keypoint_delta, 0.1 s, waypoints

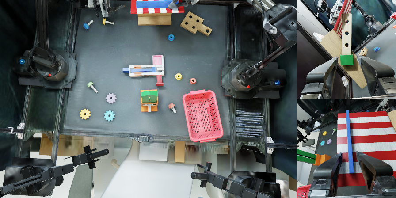R 85 767 529, -83 49 -28, -2 46 89, 29. L -127 924 655, 91 -33 -24, 2 61 -79, 41. Camera 1048, 0 98 18, 100 0 0

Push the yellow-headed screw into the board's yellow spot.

R518488507500496496499500504 L501500500499503496499497503
